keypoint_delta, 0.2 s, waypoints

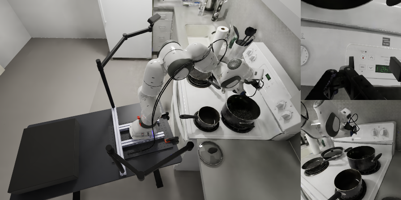R 708 767 709, 77 63 14, -20 4 98, 61. Camera 1004, 0 80 60, 100 0 0

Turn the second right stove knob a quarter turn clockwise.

R491499462508486486518483497
